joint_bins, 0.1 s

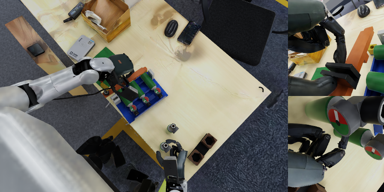R joints 0 -12 43 -73 1 -7 -29, 268 -73 75, 4 96 -29, 99 0 15, 33, tips 23 101 130, 3 147 140, -23 94 76, -48 99 82, -69 120 74. L joints -11 23 -22 -102 -52 -48 17, 367 230 117, -7 1 -100, -98 20 7, 16, tips 20 -66 81, 8 -130 135, -18 -102 65, -33 -120 76, -54 -128 64. Camera 180 -41 901, 23 20 -95, 66 -75 0

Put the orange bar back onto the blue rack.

128 128 128 128 128 128 128 0 128 128 128 128 128 128 128 128 128 128 128 128 128 128 128 128 128 125 136 124 136 125 0 128 128 128 128 128 128 128 128 128 128 128 128 128 128 128
